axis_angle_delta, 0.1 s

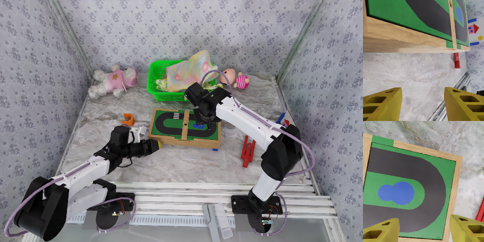R 312 -102 173, 42 -11 -90, 12 -98 17, 44. L 211 113 91, 36 -80 -47, -14 -55 82, 40. Camera -171 -8 869, 56 2 -83, 3 -100 -1

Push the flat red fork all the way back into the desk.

right position: -2.5 -2.8 -0.9; rotation: 0.07 -0.07 -0.99 6.1; gripper: 4.4
left rotation: -0.58 0.22 -0.79 0.1; gripper: 4.0
